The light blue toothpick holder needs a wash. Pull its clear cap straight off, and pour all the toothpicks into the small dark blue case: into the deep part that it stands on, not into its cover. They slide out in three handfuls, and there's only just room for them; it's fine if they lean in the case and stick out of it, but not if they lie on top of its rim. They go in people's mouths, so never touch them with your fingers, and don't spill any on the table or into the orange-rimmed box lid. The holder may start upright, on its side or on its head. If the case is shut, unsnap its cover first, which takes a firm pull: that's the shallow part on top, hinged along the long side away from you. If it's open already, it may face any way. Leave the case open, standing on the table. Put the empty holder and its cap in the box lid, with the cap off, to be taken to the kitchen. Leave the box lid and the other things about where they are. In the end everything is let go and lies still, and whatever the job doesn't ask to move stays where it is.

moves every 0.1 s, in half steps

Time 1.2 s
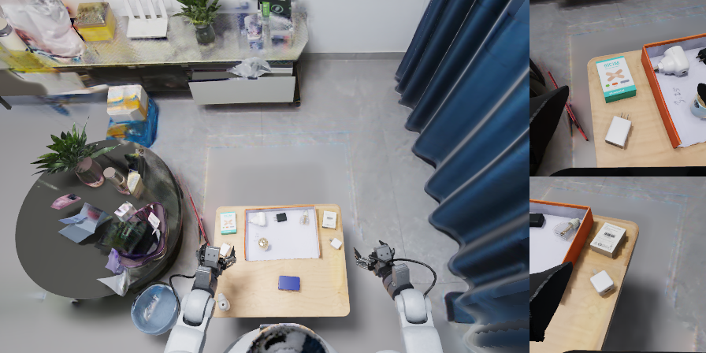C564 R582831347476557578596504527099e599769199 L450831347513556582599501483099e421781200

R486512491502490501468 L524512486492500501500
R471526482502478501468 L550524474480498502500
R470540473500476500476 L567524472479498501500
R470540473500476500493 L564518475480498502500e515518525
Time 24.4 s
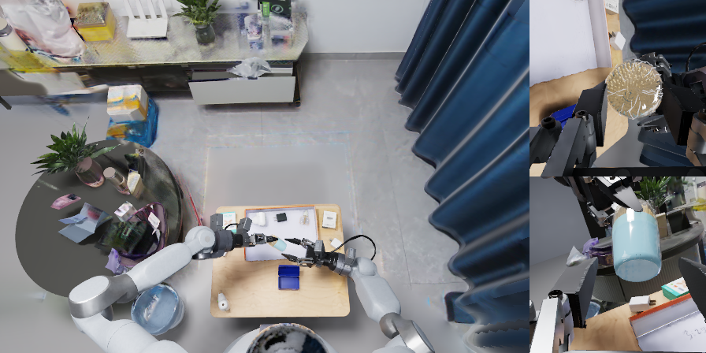C564 R506832344404489526522529593063e590783256 L500828348581557518559419492040e381745280

R483496505
R483496505
R483494505
R483496505
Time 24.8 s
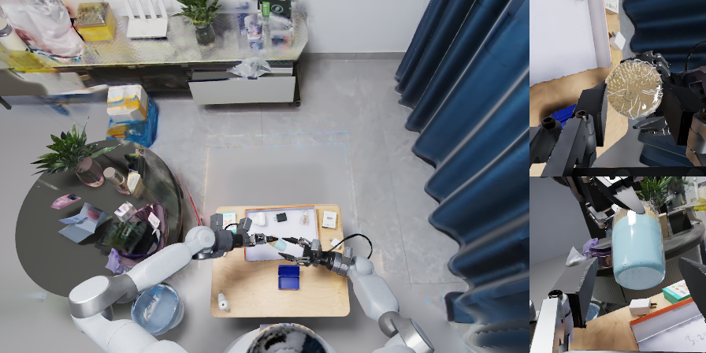C564 R504831344404489526522529593063e590783257 L500828348581557518559419492040e381745280

R490498502
R496498502
hold
hold
hold
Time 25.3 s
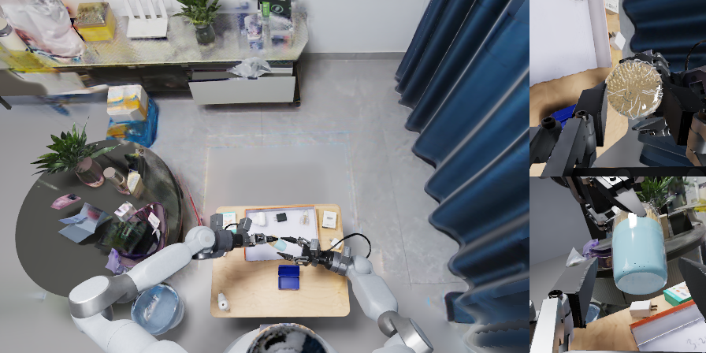C564 R503831344404489526521529593063e590783257 L500828348581557518559419492040e381745280

R499500502503498500460
R499500502502500501460
R500500503500500500460
R498500499500500500462
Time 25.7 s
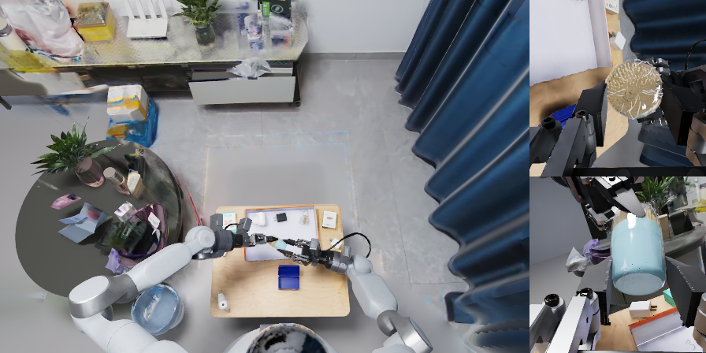C564 R503831345404489525521528594039e589783258 L500828348580557518559419492040e381745280

R500500500500500500462
R498500499500500500462
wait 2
L495496503
L488492506
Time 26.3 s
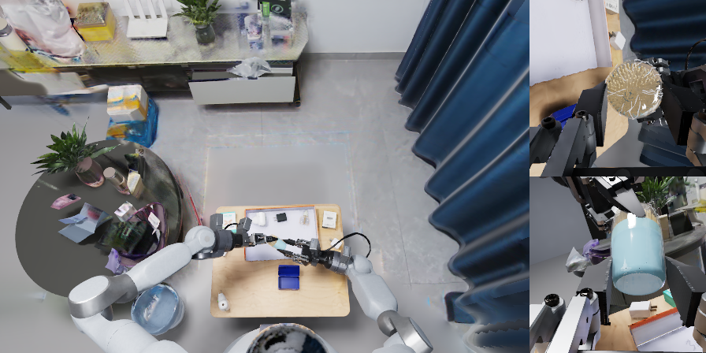C564 R502831345404488525521528594039e589783258 L499828348581557517559419492040e381745280

L478482511
R503504500 L472478516
R507506501 L475482518e489474507
L485490509e494474511
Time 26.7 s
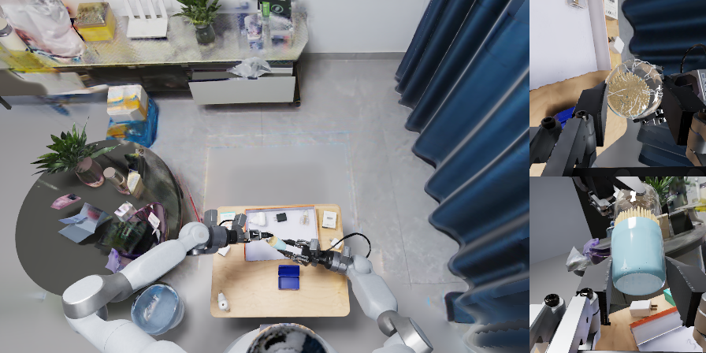C564 R503831344404489525521528594039e589783258 L495824350581556518558419492040e379741280

L485492506
L482492506
L486494504
L487494503
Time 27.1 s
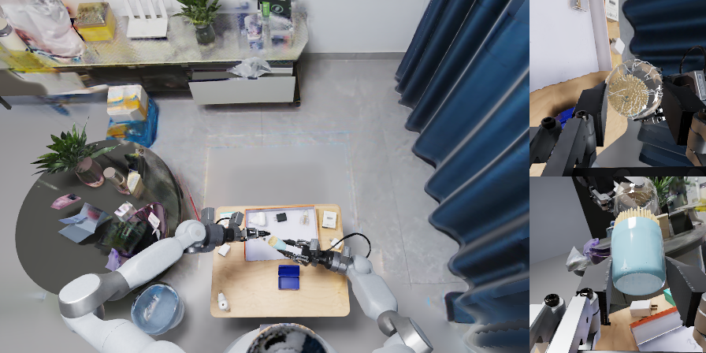C564 R503831344404489525521528594039e589783258 L492822351581557518558419492040e378739280

L488492506e496480507
Re506496508 L488492506e497476510
Re506496508 L492498504
L494504501
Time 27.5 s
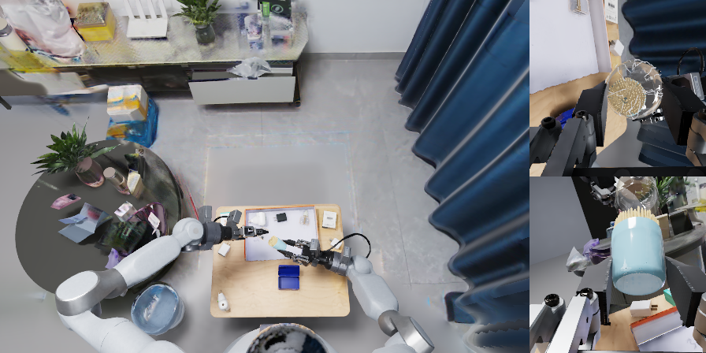C564 R503831344404489525521528594039e590783258 L491821352581556518558419492040e378736281

L497504497
hold
hold
hold
hold
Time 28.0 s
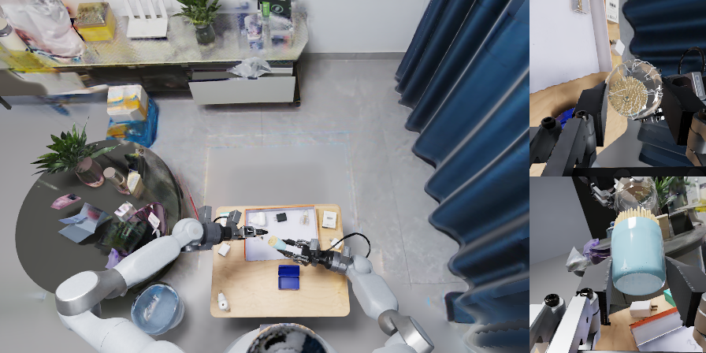C564 R502831344404489525521528594039e591782258 L491821352581557518558419492040e378736281

hold
hold
R511520480503496490490 L500522503505500509490
R522540461505492478490 L498542506511502522490
R527544455505492478490 L502542501509502523490
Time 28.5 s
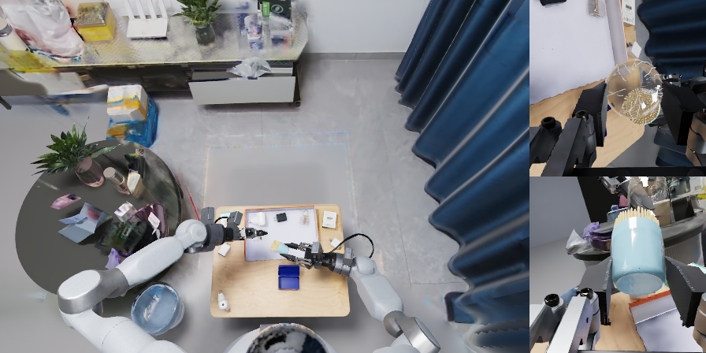C564 R506836341403497522521524595039e594781257 L490827353575563520566426489040e379736282

R522542451506492479490 L503540503509500523490
R520544447506490477490 L502546504511500524490
R519538454505490481490 L504540501509502520490
R518536455508490481490 L503542503511502522490
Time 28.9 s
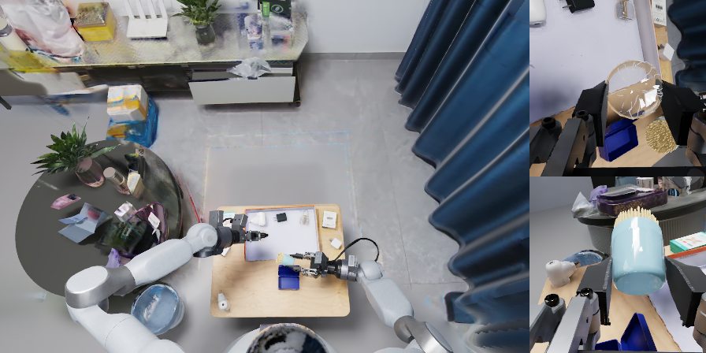C564 R511845332402512517518516597039e601778253 L489835355563573526578439483040e382738286

R520544450511488478490 L499552504511500527490
R519538454508490481490 L504542498508500522490
R517536457508490481490e512496476 L504544498509502520490
R519542451512486479490e511496473 L499552504513500526490
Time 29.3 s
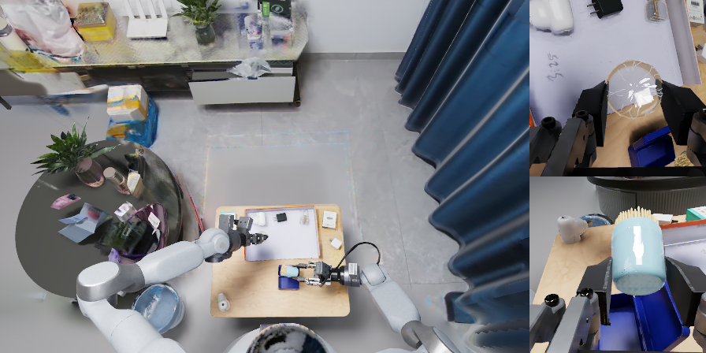C564 R514852324404524511513508599039e605776251 L489843356551580531586453479040e385741289

R519532464510492485490 L501546498508500522490
R515542476505494481490 L500548500509500523490
R509558476505494475490 L494558511514500530490
R502540481503494484490 L503544497506502521490
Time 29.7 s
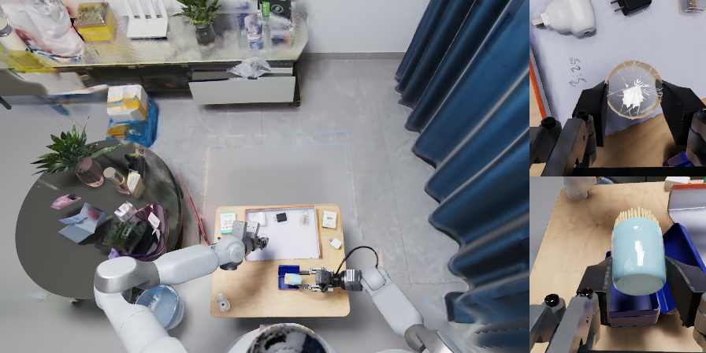C564 R518863318408539507508500600039e607775248 L489854357535585539593473475040e394747294

R497512487 L497546500508500522490e536536509
R498502496 L490558512515498533490e551546513
L504570498511500527490
Re492506491 L499562502508500519490
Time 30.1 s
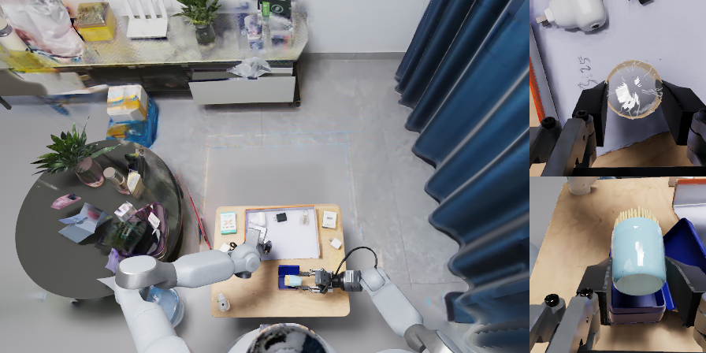C564 R518864318409540506507500600039e607775248 L489865358520587546596492474040e403754297

Re493506489 L488556506505498517490
L492536504504498511490
L496528502
L494528501
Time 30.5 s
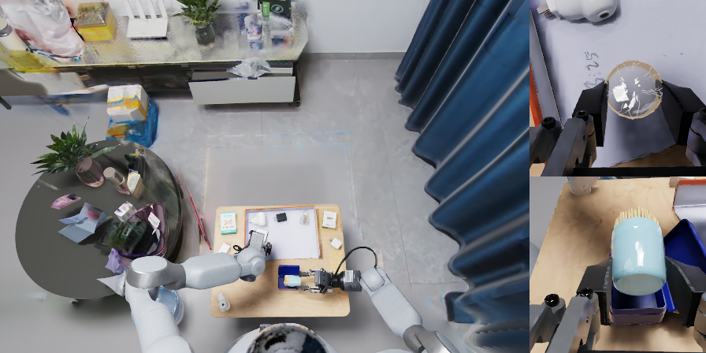C564 R518864318409540506507500600039e606776248 L488872359514586549597499474040e408758298

L498528499
L497522497
L497518500e506516489
L498518499e506516489
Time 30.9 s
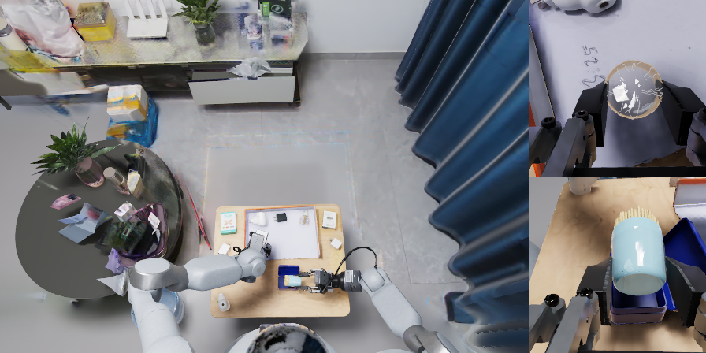C564 R518864318409540506507500600039e606776247 L488875359514586549597499474040e409760297

L500518497
L500516500
L500512500
Re495504491 L500508500
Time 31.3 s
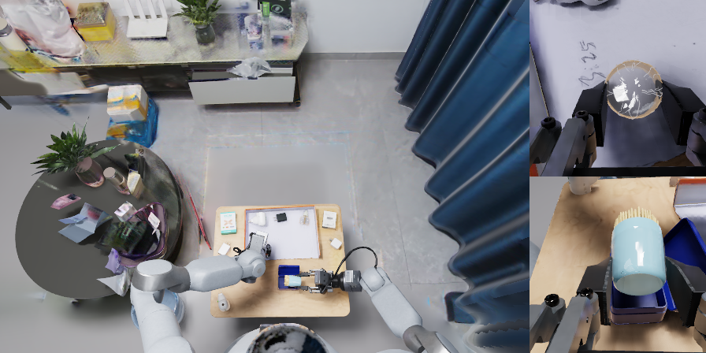C564 R518864318409540506507500600039e606776247 L488878359514586548597499475040e411762296

Re495504491 L500504500
L500504497
L500504497
L500504497
L500504497
L500504497
hold
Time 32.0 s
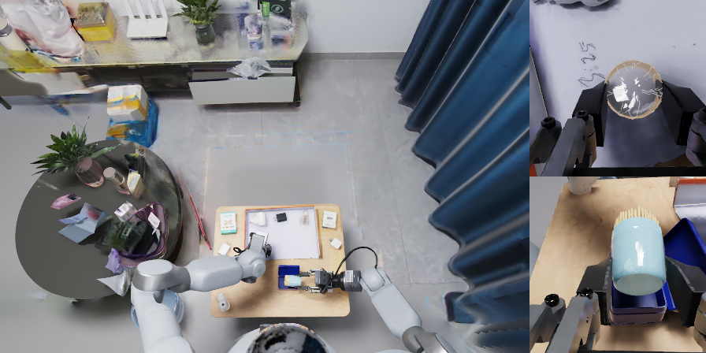C564 R518864318409540506507500600039e605776247 L488878359514586549597499475040e411762296

hold
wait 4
R497512500500496484490 L500502497499500502525
R495524503498492467490 L500502497499500502525
R488510506500492469490 L498474490500500500523
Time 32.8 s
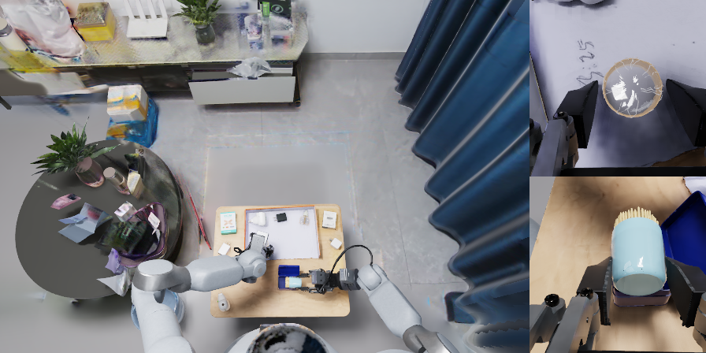C564 R518869317416554503505502600039e607775247 L488878358513587548597499475060e410761296

R485498509502496476490 L494442488500500500508
R490502502501496477490 L502424488
R492502501501496473490 L514428473508512494500
R490500502502498468490 L515442450513522490500
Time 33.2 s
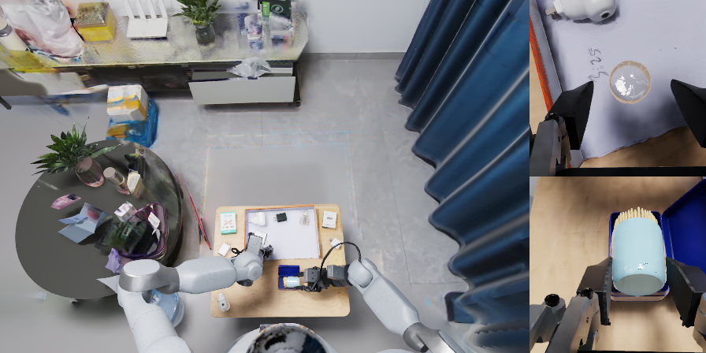C564 R517870318428570502504501600039e609774248 L487866354517584551595499470064e402756295

R493496502502498478490 L506470451506518492500e457490470
R492494501508494478490 L513482449508520491500e463496467
R497496503514492470490 L514488442514526489500
R489488501520488470490 L509500419512530489500
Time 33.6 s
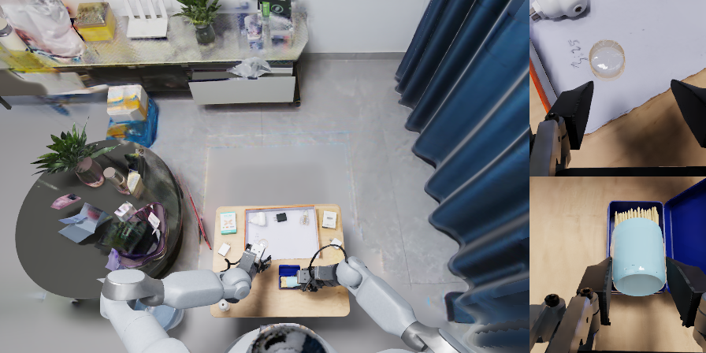C564 R518871318444583504500495600039e610773249 L488863343531578554589496454064e393754288

R487486500523486472490 L510498421513532487500
R484484500523484475490 L508494427514530489500
R484486497523480475490 L505498424514530489500
R486486499523478475490 L509496425513530487500e470498458
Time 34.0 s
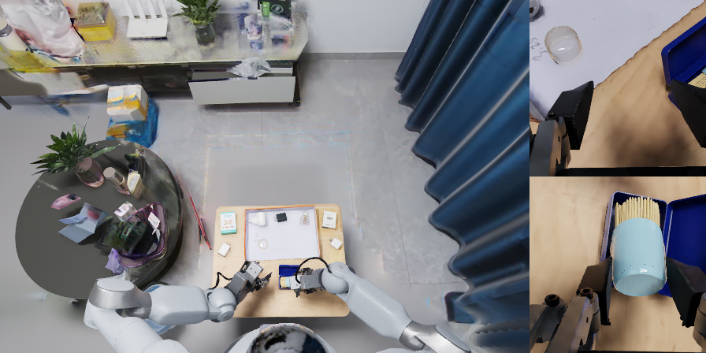C564 R517870318462591513486480597039e610772251 L491862328550568553575495434064e387752281

R484486497522478476490 L504498426513530490500e473498457
R484486497521480478490 L506498430514528489500
R485488496519482480490e485512506 L504500438513526490500
R485492496513486487490e483514496 L497504459508516494500
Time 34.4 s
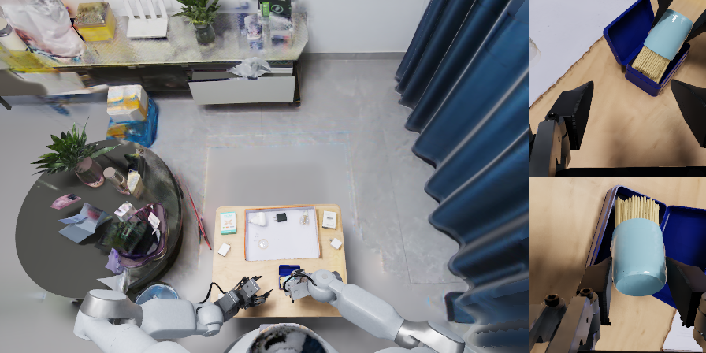C564 R517869319474594522471470591039e608773254 L492861316565560548561497421064e383751276

R486494491506490489490 L498500470507512495500
R495496496507490488490 L501498473508514496500
R490494500508490491490 L498502470505512497500
R493496499505490491490e482514493 L498500477505510497500
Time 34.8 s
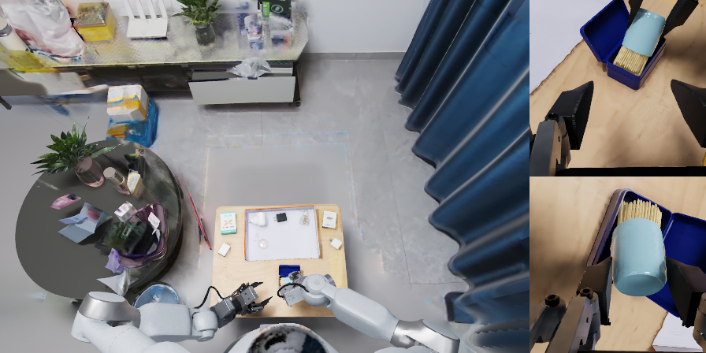C564 R516868318481595526461469587039e606774255 L493861309571555544553499415064e382751274

R492496501504492493490e481518485 L498500483504508498500
R491496498504496495490 L499500489504506498500
R493496499509488486490 L499498494e496504489
R491496498509480476490 Le496502489
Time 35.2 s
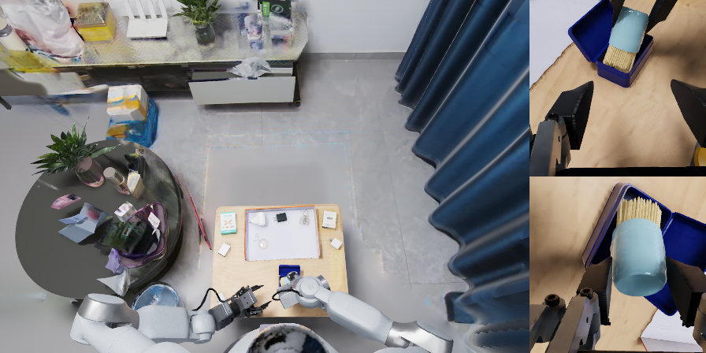C564 R515868319486595528455468584039e603776255 L493861306574553542549500413064e381752273

R485494496510476472490e462520515
R487494500513474472490e458524507 L501498506
R486500491510476472490 L502498504
R491500495510476472490
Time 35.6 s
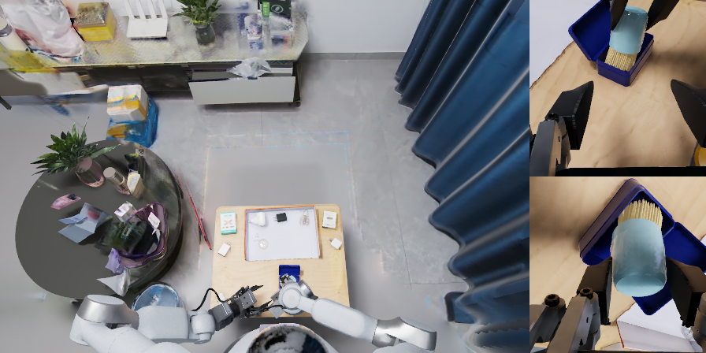C564 R513867318503593536433475570039e595780259 L492861306574553542550500413064e381752272

R492498501507484485490e477510507
R496500499501494496490e491506492
R503502497
hold
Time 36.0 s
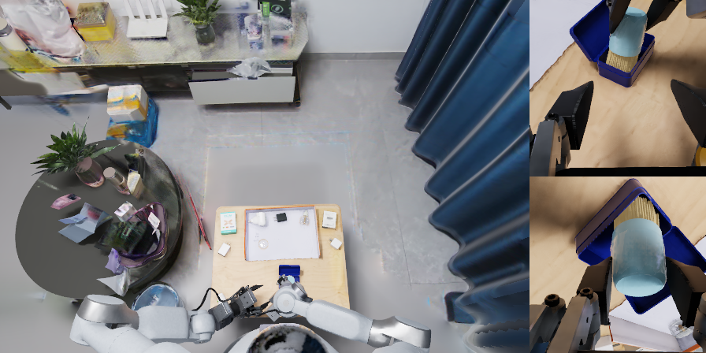C564 R513867318505593538429477567039e593781259 L492861307574553542550500413064e381752272

hold
hold
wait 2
R504502501502500517490
R508502499502500533490
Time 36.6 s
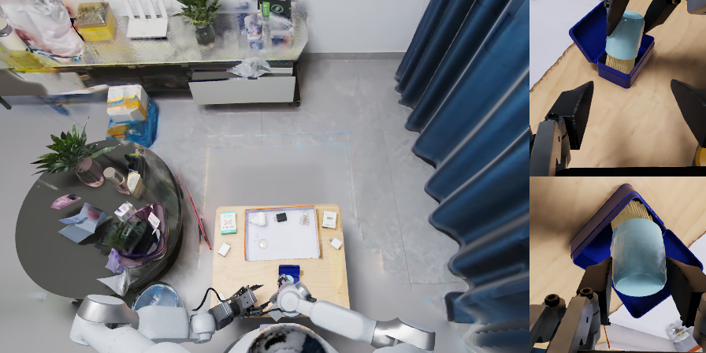C564 R512867318497592538431470566039e597780257 L493861307574553542550500413064e381752272

R525498497502502535490
R521490499501502537490e568466432
R530478498500500531490e565460439
R538470498501502527490
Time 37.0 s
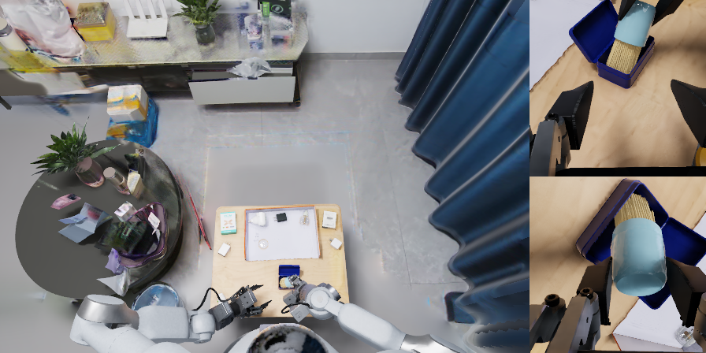C564 R517865318474589538441454566039e610772246 L493861307574553542550500413064e381752272

R537460502502502517490
R535458498501500506490
R523450519502496494490
R519450534501494486490
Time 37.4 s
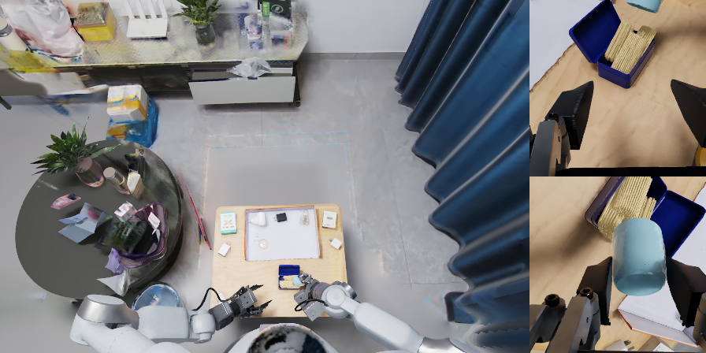C564 R525857319474589538440455566039e617766245 L493861307574553542550500413064e381752272

R508450560504492480490
R501456568505492475490
R493464562505492478490
R498478563505492475490
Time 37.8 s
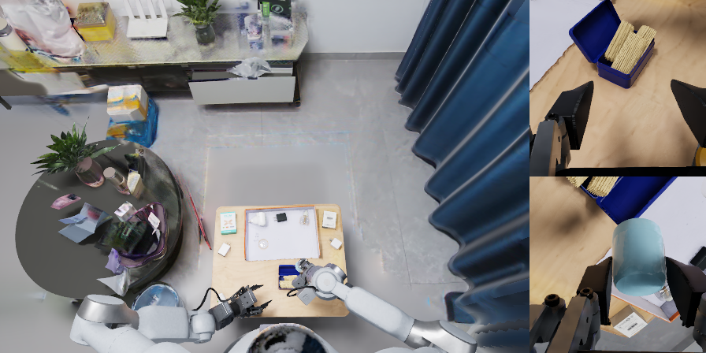C564 R526850330485591538432462562039e614768255 L493861307574553542550500413064e381752272

R506488569503492471490
R502490558502492478490
R504506558503492477490
R508524560503492471490
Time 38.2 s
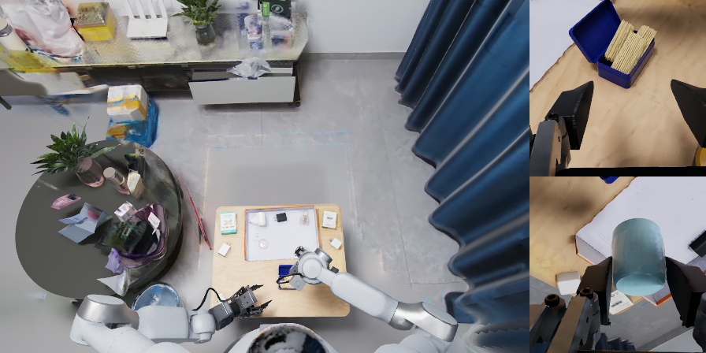C564 R527849341499592540422475558039e605771267 L493861307574553542550500413064e381752272

R503524557503494477490
R508532553502494478490
R510544554500494474490
R507548558501494473490e442500559
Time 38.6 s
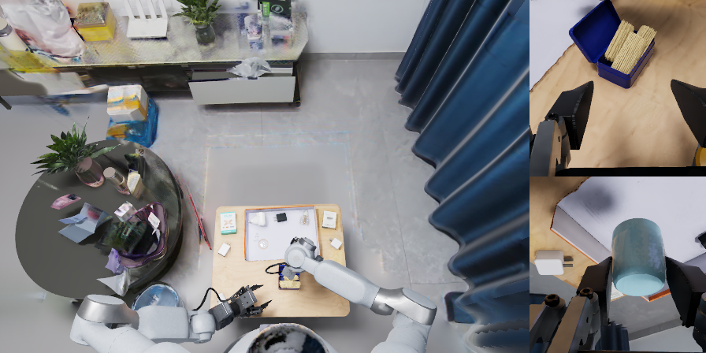C564 R528856354514590541416489553039e594773277 L493861307574553542550500413064e381752272

R507532536500496484490e468494539
R510536529500496487490
R506544531501496486490
R504546529501496486490
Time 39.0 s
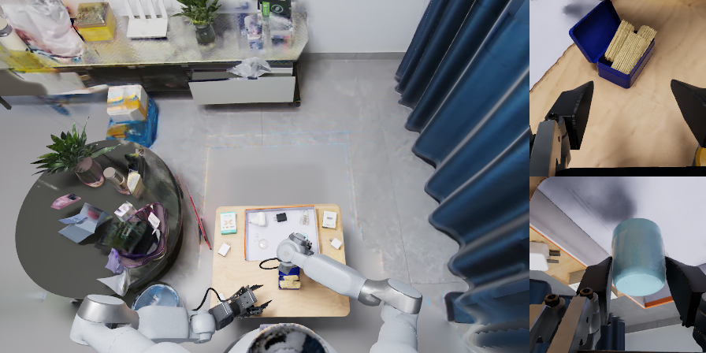C564 R528864360522588542414497550039e586774283 L493861307574553542550500413064e381752272

R508534522502498488490
R507528513501500493490
R501526506
R503524503
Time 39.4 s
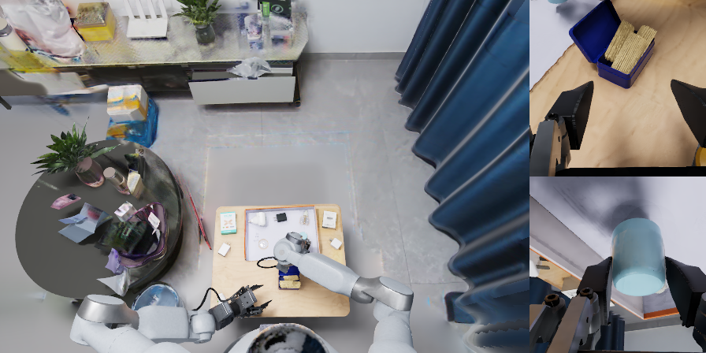C564 R529869363525587543413500550039e582775285 L493861307574553542550500413064e381752272

R504520501
R501520498e496496507
R498518499e498496509
R500514503
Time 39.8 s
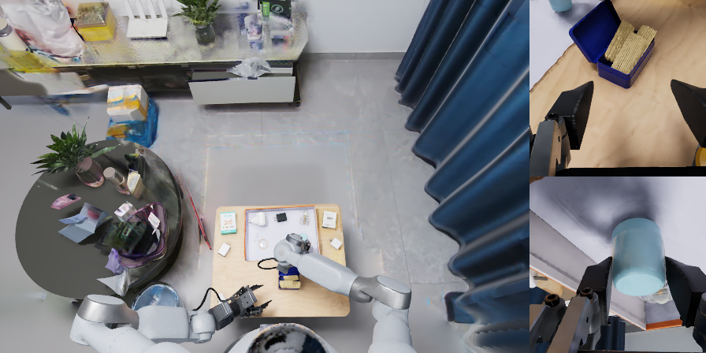C564 R529873363525587543413500550039e581774286 L493861307574553542550500413064e381752272

R499514502
R500510500
R501506498
hold
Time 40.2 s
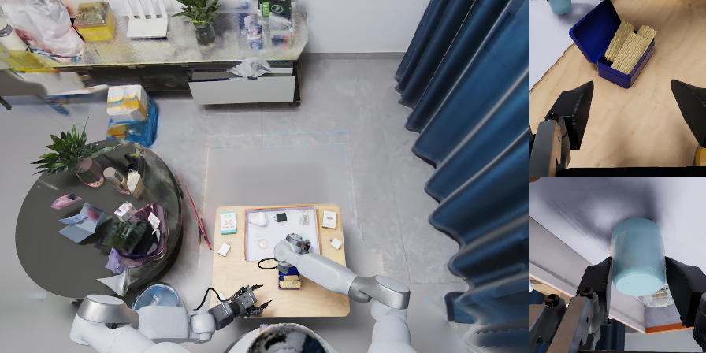C564 R529875363525587543413500550039e580775286 L493861307574553542550500413064e381752272

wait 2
R500502497500500500526
R498502499500500500526
R500500500500500500523
R500500500500500500507
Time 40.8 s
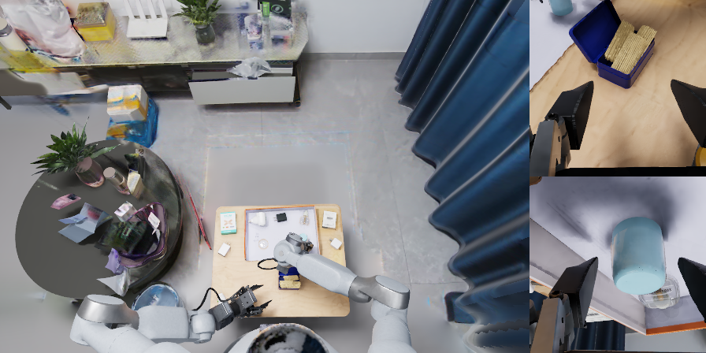C564 R529875363525587543413500550063e580775286 L493861307574553542550500413064e381752272

hold
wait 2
R495470493
R491440485
R484420492
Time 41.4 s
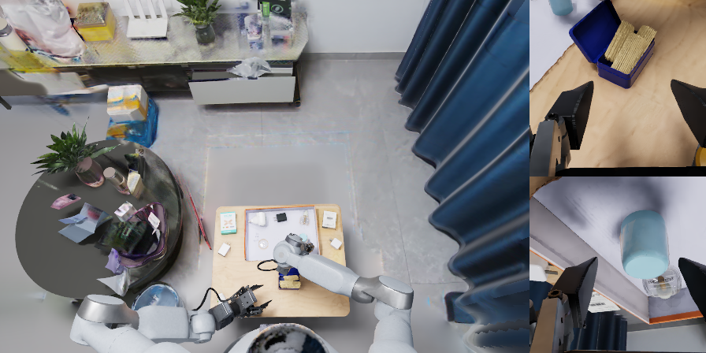C564 R529868360526587542414502550063e583774286 L493861307574553542550500413064e381752272

R484414500
R491446505
R493478505
R499496502
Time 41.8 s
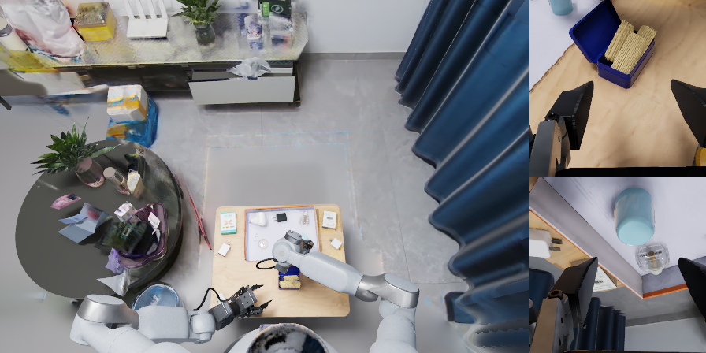C564 R528860360525587543413500550063e585772287 L493861307574553542550500413064e381752272

hold
hold
hold
hold
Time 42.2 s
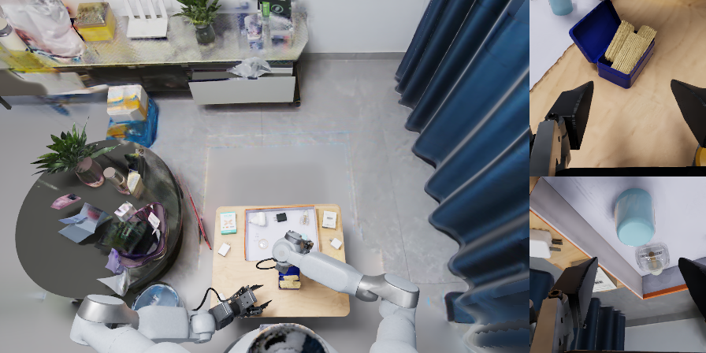C564 R528860360525587543413500550063e585772287 L493861307574553542550500413064e381752272

hold
hold
hold
hold
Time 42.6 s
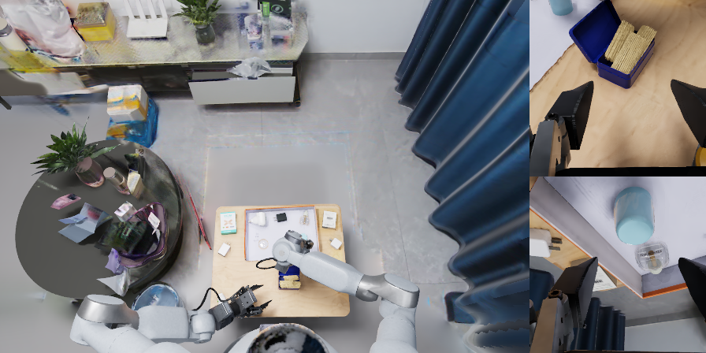C564 R528860361525587543413500550063e585772287 L493861307574553542550500413064e381752272

hold
hold
hold
hold
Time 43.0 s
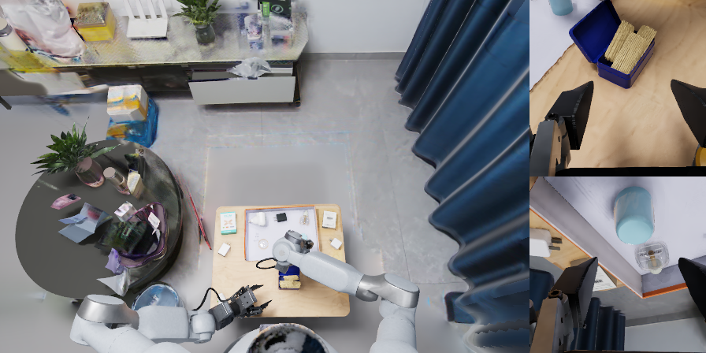C564 R528860361525587543413500550063e585772287 L493861307574553542550500413064e381752272

done
